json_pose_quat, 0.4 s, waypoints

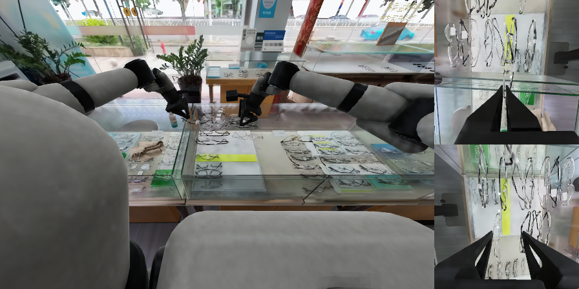R 557 -42 92, 11 34 -93, 99 -2 11, 56. L 568 193 101, 10 -39 -92, -99 -4 -9, 5. Base. Camera 62 61 439, 70 0 -71, 0 -100 0
{"right": {"position": [0.557, -0.042, 0.092], "rotation": [0.082, -0.697, -0.694, -0.161], "gripper": 0.056}, "left": {"position": [0.568, 0.193, 0.101], "rotation": [0.104, 0.700, -0.684, 0.176], "gripper": 0.005}, "base": [0.000, 0.000, 0.000]}

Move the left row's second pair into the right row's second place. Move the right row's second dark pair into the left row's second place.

{"right": {"position": [0.557, -0.087, 0.095], "rotation": [0.082, -0.698, -0.693, -0.161], "gripper": 0.073}, "left": {"position": [0.569, 0.149, 0.093], "rotation": [0.109, 0.705, -0.679, 0.173], "gripper": 0.000}}
